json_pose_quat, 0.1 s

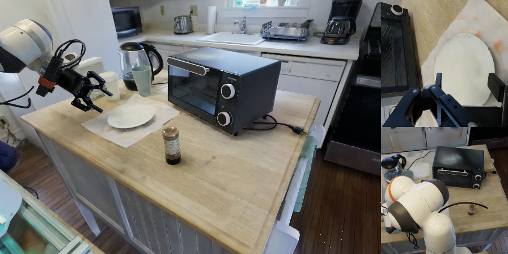R 418 72 85, 28 -76 -58, -51 39 -76, 68. Camera 10 -557 395, 71 46 -53, 53 -85 -4
{"arm": {"position": [0.418, 0.072, 0.085], "rotation": [0.001, -0.307, 0.835, -0.457], "gripper": 0.068}}

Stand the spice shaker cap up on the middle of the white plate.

{"arm": {"position": [0.402, 0.029, 0.103], "rotation": [-0.061, -0.361, 0.820, -0.441], "gripper": 0.088}}
